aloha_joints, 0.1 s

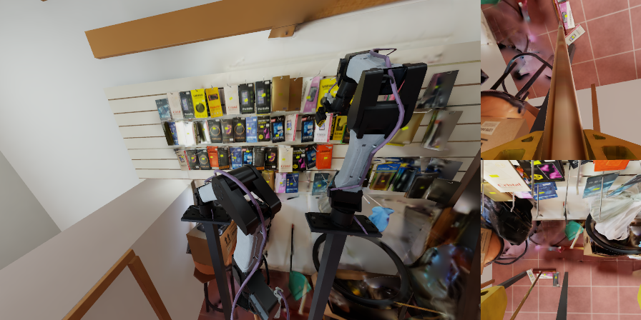R joints -12 77 99 -83 -7 -11, 277 -286 571, 49 2 -87, 2 -100 -1, 82. L joints -133 148 47 7 -8 -29, -149 58 28, 14 -5 -99, -96 24 -15, 22. Camera -416 12 672, 91 18 -36, 16 -98 -7
[-2.322, 2.577, 0.822, 0.122, -0.138, -0.509, 0.23, -0.204, 1.337, 1.724, -1.451, -0.120, -0.191, 0.87]

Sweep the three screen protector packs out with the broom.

[-2.313, 2.476, 0.767, -0.081, -0.123, -0.496, 0.00, -0.204, 1.337, 1.724, -1.451, -0.120, -0.191, 0.88]
